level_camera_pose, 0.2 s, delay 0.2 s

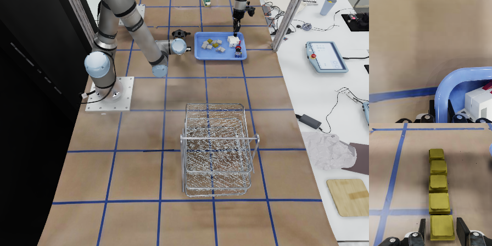R -35 962 1092, -1 71 71, 100 0 1, 41. L 343 967 1249, -1 96 -26, -2 -26 -96, 16. Camera 988, -1 87 49, 100 1 0
R491740523499571571600500501041 L586742562499596474498474404016

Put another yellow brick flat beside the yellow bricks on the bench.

R491734523494582556598493521042 L586742562499597474498474404000
